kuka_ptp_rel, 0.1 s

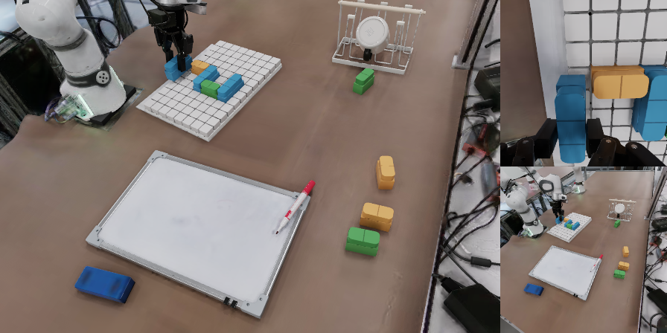R joints 28 -21 23 -171 1 139 -30, 186 167 75, -5 -25 -97, 98 -19 0, 30. Camera 878 -592 740, -35 54 -77, 90 42 -11

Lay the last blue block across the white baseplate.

PTP_REL {A1 -0.13, A2 0.08, A3 0.11, A4 -0.01, A5 0.03, A6 0.10, A7 -0.02}
GRIP(0.2)
